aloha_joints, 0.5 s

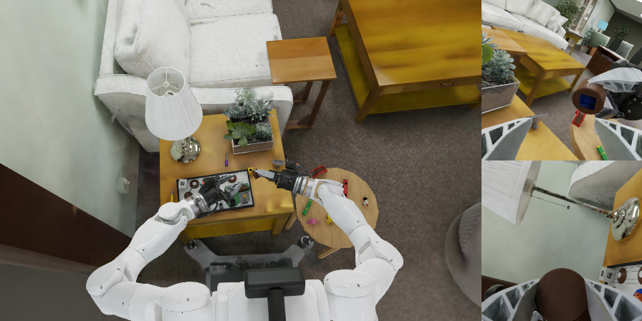R joints -65 -52 44 -67 94 33 45, 480 -36 229, 40 92 -6, 24 -17 -96, 38. L joints 66 -31 -28 -92 -77 -8 -27, 461 52 226, 53 -83 -19, -70 -55 46, 52. Camera 17 59 1433, 40 -2 -92, -7 -100 -1
[1.156, -0.536, -0.496, -1.601, -1.347, -0.138, -0.478, 0.48, -1.130, -0.906, 0.761, -1.170, 1.639, 0.568, 0.777, 0.35]

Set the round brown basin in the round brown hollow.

[1.142, -0.796, -0.545, -1.181, -1.347, -0.369, -0.965, 0.49, -1.178, -1.047, 0.788, -1.027, 1.809, 0.667, 0.904, 0.25]
